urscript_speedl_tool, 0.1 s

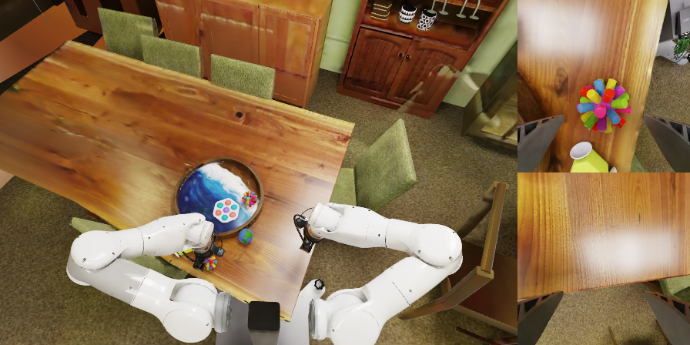R 200 1187 450, -4 98 17, 48 -13 87, 81. L -214 1227 385, 0 100 0, -32 0 -95, 81. Camera 1319, 0 84 54, 100 0 0

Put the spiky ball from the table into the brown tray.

speedl(in_tool([0.000, 0.000, 0.000, 0.00, 0.00, 0.00]), a=5) # right
rq_move(0) # right
speedl(in_tool([-0.006, -0.002, 0.052, 0.00, 0.00, 0.00]), a=5) # left
rq_move(0) # left
